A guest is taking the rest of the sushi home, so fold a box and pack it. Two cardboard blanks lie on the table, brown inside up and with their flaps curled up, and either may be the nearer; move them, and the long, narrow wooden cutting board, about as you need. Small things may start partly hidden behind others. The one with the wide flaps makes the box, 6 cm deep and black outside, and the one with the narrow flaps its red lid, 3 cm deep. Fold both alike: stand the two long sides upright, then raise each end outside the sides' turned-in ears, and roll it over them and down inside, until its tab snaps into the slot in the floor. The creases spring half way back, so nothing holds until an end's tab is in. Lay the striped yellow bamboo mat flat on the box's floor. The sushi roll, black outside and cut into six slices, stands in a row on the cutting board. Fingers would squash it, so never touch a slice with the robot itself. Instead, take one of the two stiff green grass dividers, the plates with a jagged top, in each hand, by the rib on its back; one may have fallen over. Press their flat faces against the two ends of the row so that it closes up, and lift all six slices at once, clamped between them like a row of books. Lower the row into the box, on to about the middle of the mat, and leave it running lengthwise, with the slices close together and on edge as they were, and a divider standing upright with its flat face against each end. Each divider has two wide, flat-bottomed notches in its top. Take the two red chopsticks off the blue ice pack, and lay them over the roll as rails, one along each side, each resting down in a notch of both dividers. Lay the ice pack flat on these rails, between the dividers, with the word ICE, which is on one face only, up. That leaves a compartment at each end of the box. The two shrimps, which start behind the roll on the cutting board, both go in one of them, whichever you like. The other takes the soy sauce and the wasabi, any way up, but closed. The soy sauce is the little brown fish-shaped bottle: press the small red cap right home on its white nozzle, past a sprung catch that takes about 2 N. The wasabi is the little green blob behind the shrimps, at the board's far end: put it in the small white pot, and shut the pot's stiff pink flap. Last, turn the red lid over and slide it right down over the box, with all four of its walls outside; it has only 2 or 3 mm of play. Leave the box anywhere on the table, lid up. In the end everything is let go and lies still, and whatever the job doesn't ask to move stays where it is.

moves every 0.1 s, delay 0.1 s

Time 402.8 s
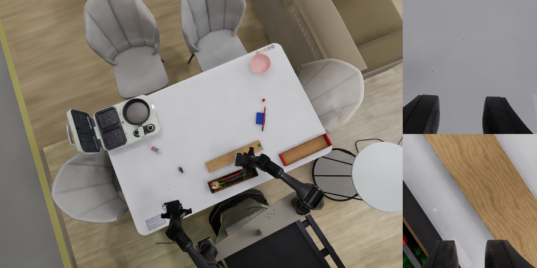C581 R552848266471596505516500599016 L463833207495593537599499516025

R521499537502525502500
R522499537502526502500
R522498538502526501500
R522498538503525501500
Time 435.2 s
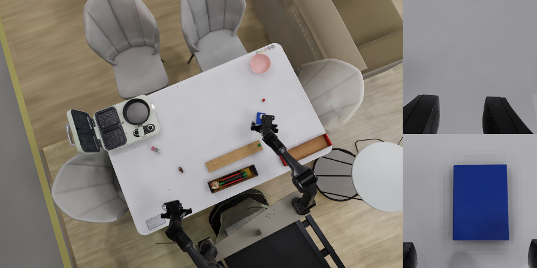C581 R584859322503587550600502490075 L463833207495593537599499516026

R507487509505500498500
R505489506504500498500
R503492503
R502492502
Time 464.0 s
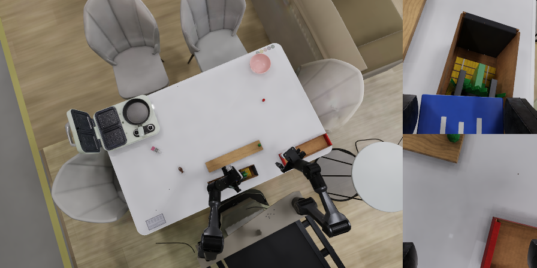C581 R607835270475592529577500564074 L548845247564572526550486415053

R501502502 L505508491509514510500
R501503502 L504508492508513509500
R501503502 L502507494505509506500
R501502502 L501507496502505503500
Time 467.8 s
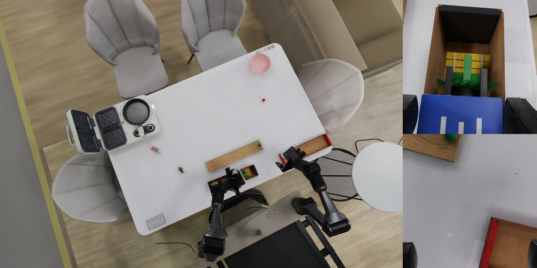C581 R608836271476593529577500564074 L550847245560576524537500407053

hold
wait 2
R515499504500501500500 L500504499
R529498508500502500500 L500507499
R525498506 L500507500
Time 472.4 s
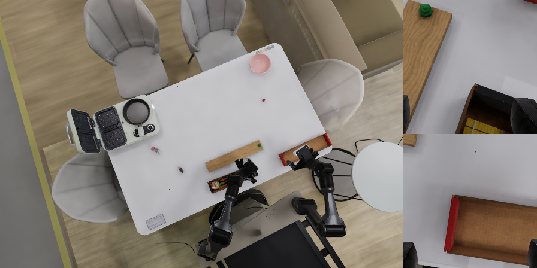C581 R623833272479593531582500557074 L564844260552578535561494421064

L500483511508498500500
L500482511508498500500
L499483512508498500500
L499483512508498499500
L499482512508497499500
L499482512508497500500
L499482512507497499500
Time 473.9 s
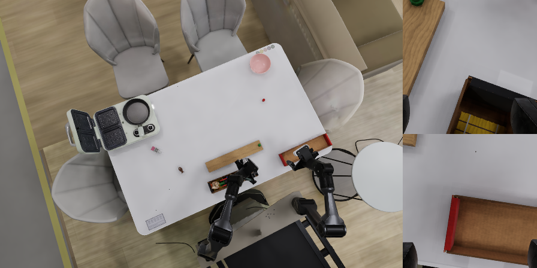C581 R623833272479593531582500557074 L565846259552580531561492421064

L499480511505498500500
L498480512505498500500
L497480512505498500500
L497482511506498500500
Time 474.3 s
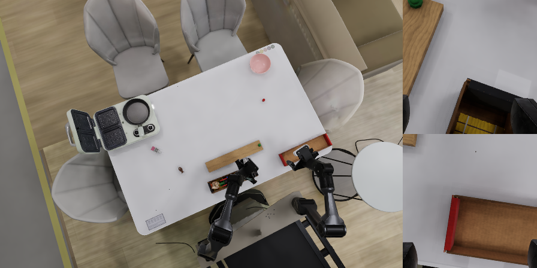C581 R623833272479593531582500557074 L565845259552580530560491421064

L497483511506498500500
L497483511506498500500
L496483512506498499500
L496483512506497499500
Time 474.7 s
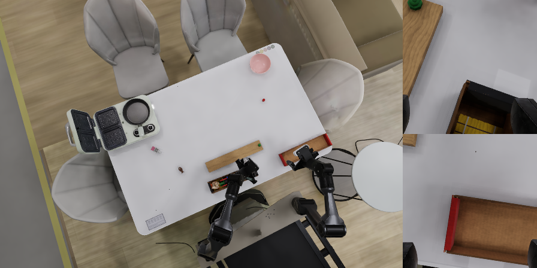C581 R623833272479593531582500557074 L565845259552580530560491420064

L496482511506498500500
L497482511506498500500
L497481512506498499500
L497483511506497499500
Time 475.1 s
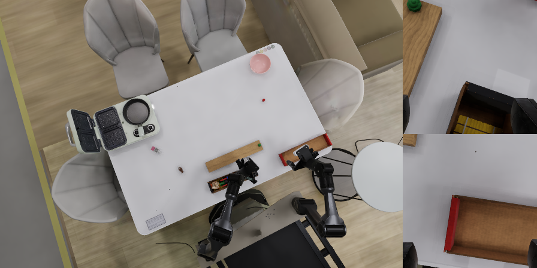C581 R623833272479593531582500557074 L565844259552580530559490420064

L497484511506497500500
L497484511506497500500
L496484511506497500500
L496484511506498499500
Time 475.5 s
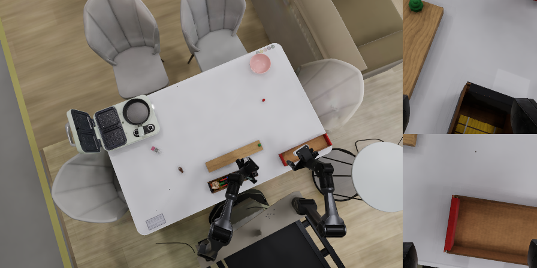C581 R623833272479593531582500557074 L565844259552580530560490420064

L496484511506498499500
L497484510506498500500
L498483510507498499500
L498483511507498499500
L497483511507498499500
L497483511507498499500
L498483511507498499500
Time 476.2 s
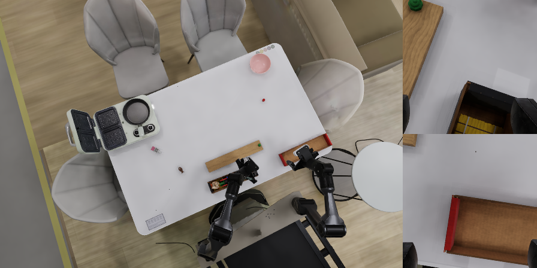C581 R623833272479593531582500557074 L565844259552580529560490420064

L498483510506497499500
L498482511508497499500
L498481513512496499500
L497480514514495499500
L497479513513495499500
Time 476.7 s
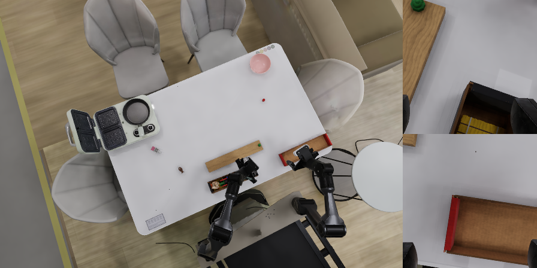C581 R623833272479593531582500557074 L565845260552580531560492421064

L499478511511497498500
L500478510509498498500
L500479509508498499500
L499479509508498499500
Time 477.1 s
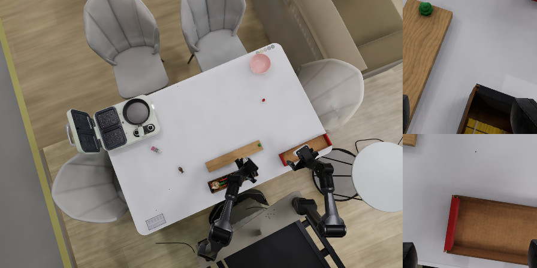C581 R623833272479593531582500557074 L564844261552578535561494421064

L499479509508498499500
L499479510508498499500
L499479509508498499500
L499479509508498499500
L499479509508498499500
L499479509508498499500
L499479509508498499500
L499483508507498499500
L499489506505498500500
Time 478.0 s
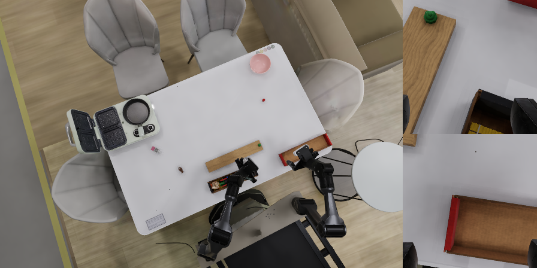C581 R623833272479593531582500557074 L564841262552577538562497422064

L500494504
L500497503
L500497502
L500497503
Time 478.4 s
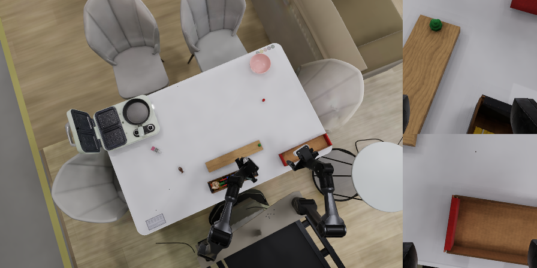C581 R623833272479593531582500557074 L564840262552576540563499422064

L499497503
L499497503
L500497503
L500497503
L500497502
L500497502
L500497503
L499497503
L499497503
L499497503
L499497503
L499497503
L500497502
L500497502
L500497502
L500498501
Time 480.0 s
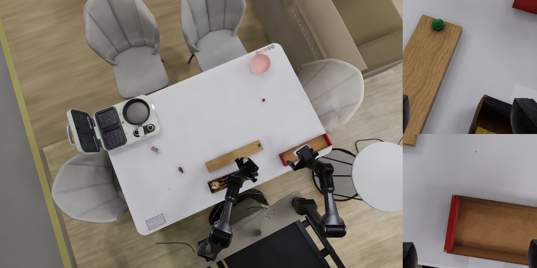C581 R623833272479593531582500557074 L564840263551576541563499422064

L501498501
L501498501
L501498501
L500498501
L501498501
L501498501
L501498501
L500498501
L505498507500497499500
L509498512500495499500
L511499514500493499500
L510504513499494500500
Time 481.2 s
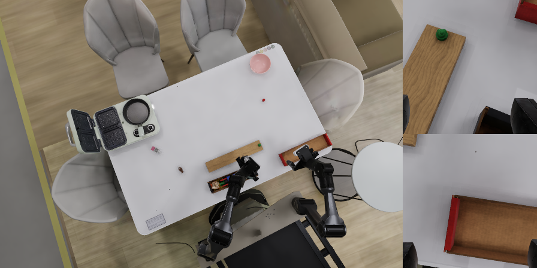C581 R623833272479593531582500557074 L565838264551575543565500424064

L508505511499494500500
L506505510500495500500
L505503510500496500500
L505502510501496500500
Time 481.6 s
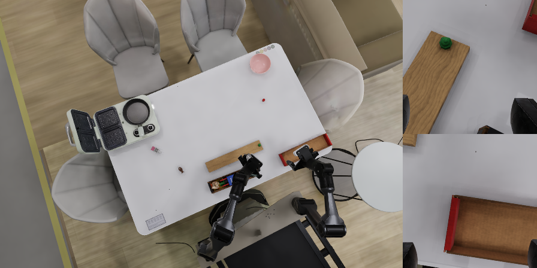C581 R623833272479593531582500557074 L569839268548575545570498429064

L504502510501496500500
L503502508501497501500
L502502506
L500502504
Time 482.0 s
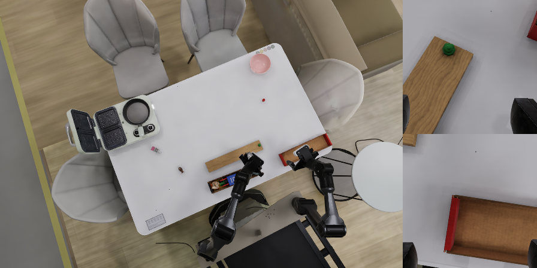C581 R623833272479593531582500557074 L570839270546575547572498431064

L500502503
L499501503
L499501503
L499501503
L499501503
L499501503
L500501503
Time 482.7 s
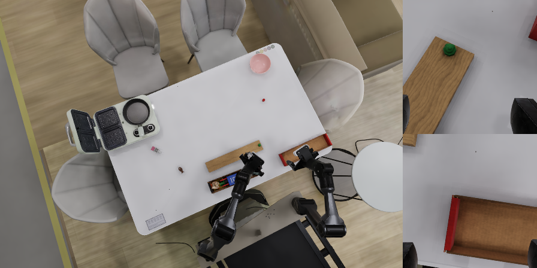C581 R623833272479593531582500557074 L570839270546575547573499431064

L500500502
hold
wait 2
L509502512500494499495
L517505523500489499495
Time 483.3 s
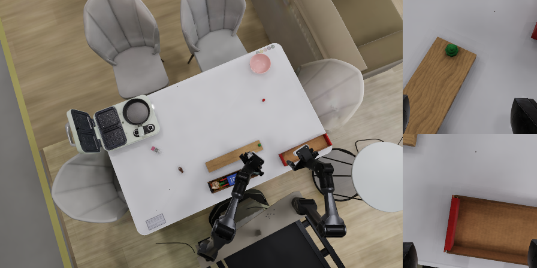C581 R623833272479593531582500557074 L570839271545575548573500432063

L521507527500486498500
L518511523500488499492
L512512518500490500495
L508510514500493500492
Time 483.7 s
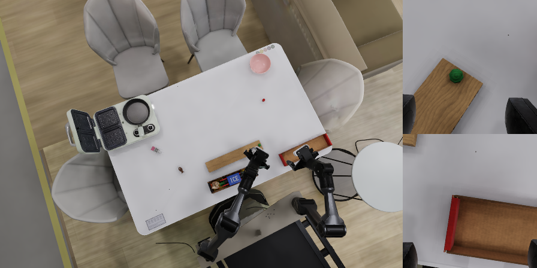C581 R623833272479593531582500557074 L577843280539574554582499442055

L505507511500494500492
L504504509501495501492
L503501507501496501492
L503499506501497501495
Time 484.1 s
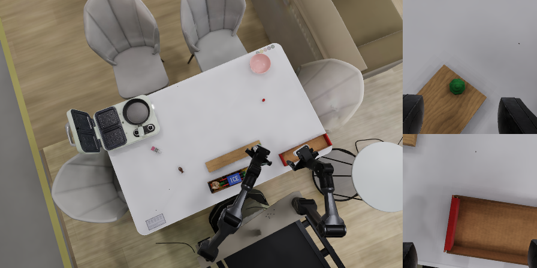C581 R623833272479593531582500557074 L579847283536575556585498448045

L502499506
L501498506501498501500
L501498506502498501500
L500496504
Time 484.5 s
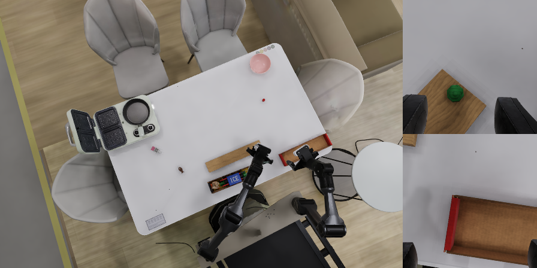C581 R623833272479593531582500557074 L581850285535575556587497451041

L499494502
L498491501
L498490501
L498490501
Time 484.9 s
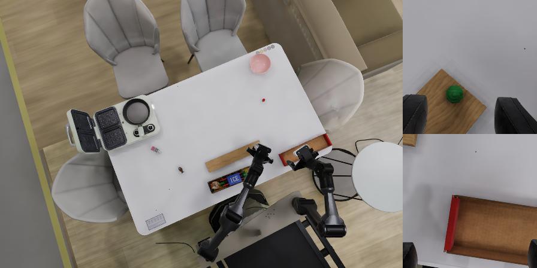C581 R623833272479593531582500557074 L582851286533575557588497452041

L498490502
L498490501
L498490501
L498490501
L498490501
L498490502
L498490502
L498490501
L497491501
L497491501
L498491501
L497491501
L497491501
L497491501
L497491501
L497491501
L498492501
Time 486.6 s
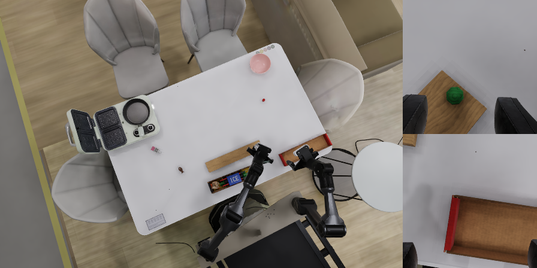C581 R623833272479593531582500557074 L582851286533575557588497452041

L498492500
L499494500
L499495500
L499497500
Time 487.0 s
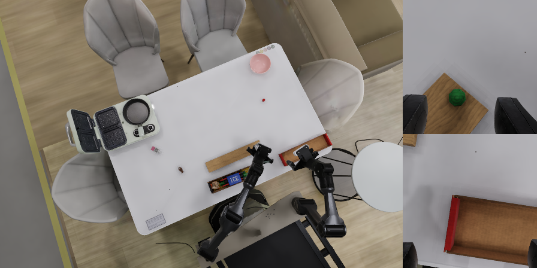C581 R623833272479593531582500557074 L581850286533575558588499452041

L499497500
L499497500
L499497500
L499497500
L499497500
L499497500
L499498500
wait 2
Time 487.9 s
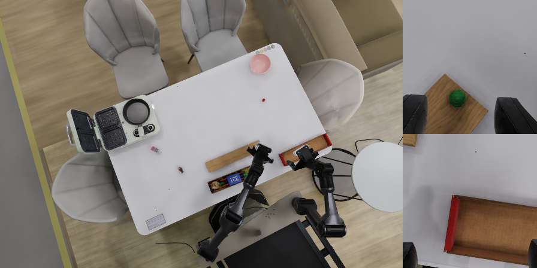C581 R623833272479593531582500557074 L581849286533574558588499452041

hold
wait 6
L502513505
L503523509
L503524510
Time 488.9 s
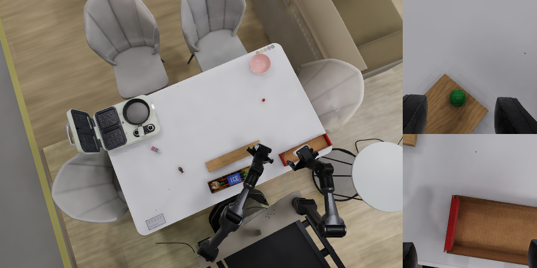C581 R623833272479593531582500557074 L581850286533574558588499452041

L504524511
L503520512501499499500
L503515512
L502511510
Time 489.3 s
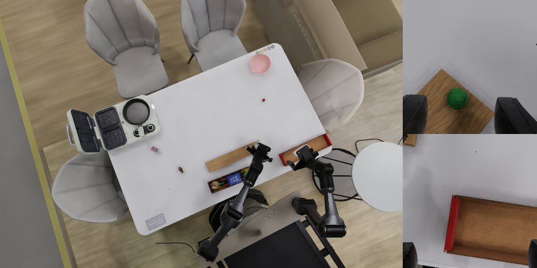C581 R623833272479593531582500557074 L582858288532576557587499451041

L501509508
L501507507
L501506507
L501507507
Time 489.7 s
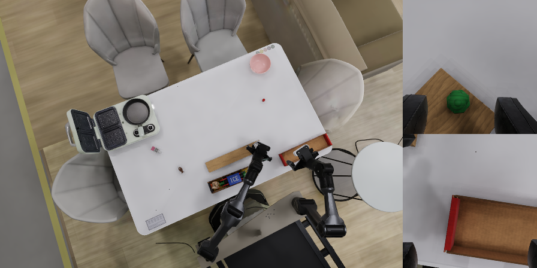C581 R623833272479593531582500557074 L583862289532576557587499452041

L501507507
L501507507
L501504506
L500501505
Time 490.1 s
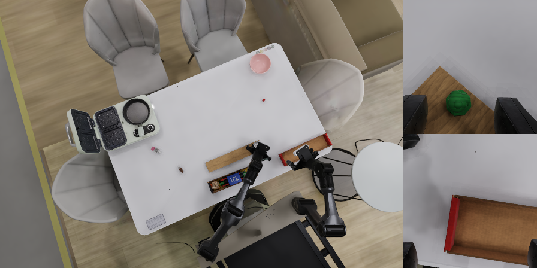C581 R623833272479593531582500557074 L583865290532576557588499452041

L500499505
L500499504
L500500504
L500500504
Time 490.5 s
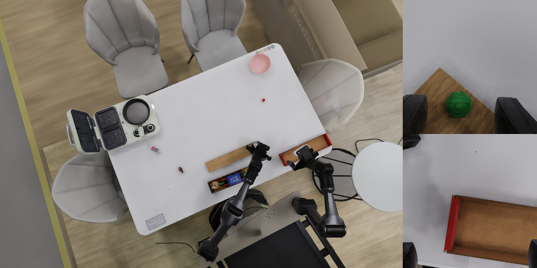C581 R623833272479593531582500557074 L583865290532575557588499452041

L500500504
L500499504
L500499504
L500499504
L500499504
L500499504
L500499503
L500499502
hold
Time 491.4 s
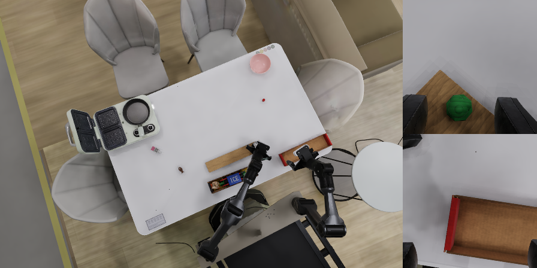C581 R623833272479593531582500557074 L583865291532575558588499452041

hold
hold
L500500501500499500495
L500500500500499500495
L500500500500500500492
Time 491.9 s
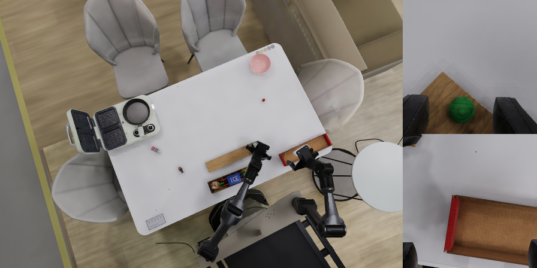C581 R623833272479593531582500557074 L583865291532574558588499452038

L501500499500500500492
L501500499500500500492
L500500500500500500492
L500500499500500500492
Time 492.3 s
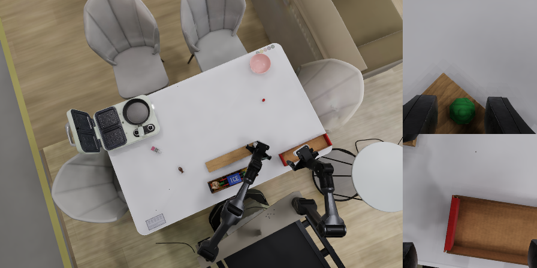C581 R623833272479593531582500557074 L583865291532574559588499453026

L500500499500500500492
L500501499500500501492
L500501499499500501492
L500501499499500500493
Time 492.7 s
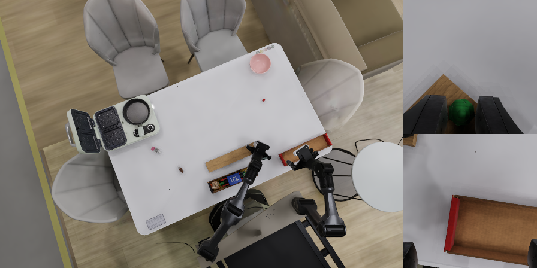C581 R623833272479593531582500557074 L583865292533574559588499453016

L500501498499500500495
L500501498499500501495
L500501498499500501506
L500501498
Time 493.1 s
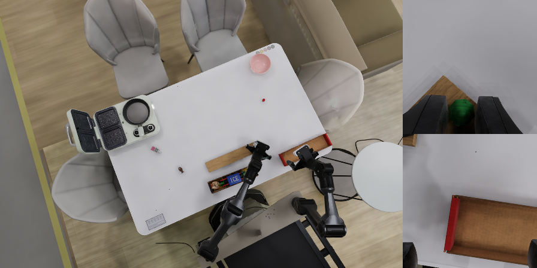C581 R623833272479593531582500557074 L583865292532574559588499453016

L500501498
L500501498
L500501498
L500501498
L500501498
hold
L501501498
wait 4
L500492498
L500483498
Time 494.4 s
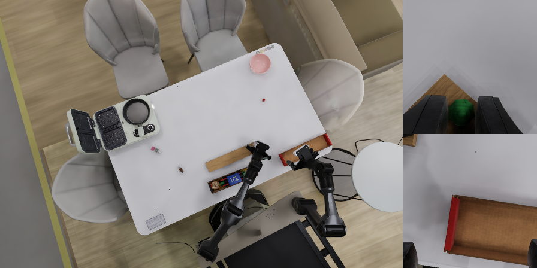C581 R623833272479593531582500557074 L583865292532574559588499453016

L495466497499499500500
L490450498501498499500
L485439499502497499500
L482436500502496499500
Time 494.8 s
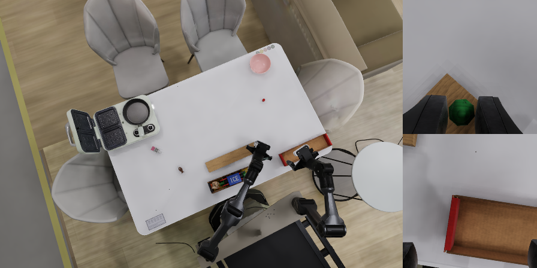C581 R623833272479593531582500557074 L582859290531576557588499453016

L472448500501493499500
L462462499501490500500
L467478500501491500500
L464491500501491500500
